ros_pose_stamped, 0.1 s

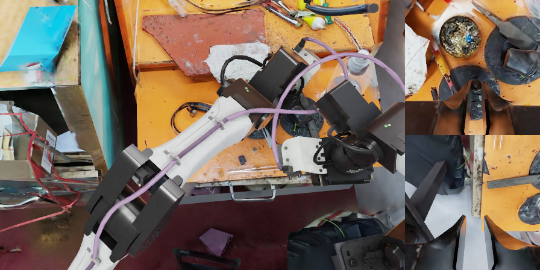R 163 -233 83, 2 19 -98, 99 -13 0, 24. L 325 -147 30, 33 -44 -83, -81 -58 -1, 13. Camera 13 58 969, 29 -6 -96, -21 -98 0
right_pose: {position: {x: 0.1626, y: -0.2333, z: 0.0826}, orientation: {x: -0.747, y: -0.658, z: -0.072, w: 0.064}}
right_gripper: {position: 0.0239}
left_pose: {position: {x: 0.3247, y: -0.1471, z: 0.0298}, orientation: {x: 0.851, y: -0.440, z: 0.258, w: 0.126}}
left_gripper: {position: 0.0129}

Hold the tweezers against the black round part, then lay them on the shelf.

right_pose: {position: {x: 0.1624, y: -0.2337, z: 0.0828}, orientation: {x: -0.747, y: -0.657, z: -0.072, w: 0.064}}
right_gripper: {position: 0.0235}
left_pose: {position: {x: 0.3231, y: -0.1491, z: 0.0228}, orientation: {x: 0.852, y: -0.440, z: 0.253, w: 0.130}}
left_gripper: {position: 0.0000}
